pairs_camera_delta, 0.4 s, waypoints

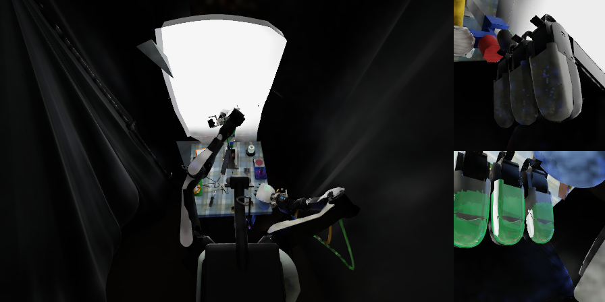R 221 280 1220, -17 69 70, 78 53 -33, 62, tips 47 121 71, 59 39 85, 27 85 -5, 45 78 -12, 57 80 -32. L -7 -96 1164, 18 74 65, -11 -65 76, 89, tips 30 -132 75, 37 -17 85, 18 -76 6, 34 -76 -8, 49 -75 -21. Camera 1256, 0 -55 -84

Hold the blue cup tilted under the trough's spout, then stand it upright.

R: position x=-3 y=-24 z=-28 rotation rx=-0.1 ry=+0.8 rz=-0.2 grip=-44 | L: position x=-13 y=+19 z=-11 rotation rx=-7.4 ry=+1.7 rz=-13.2 grip=+6 thumb thumb_x=+0 thumb_y=+1 thumb_z=+0 index index_x=+0 index_y=-1 index_z=+0
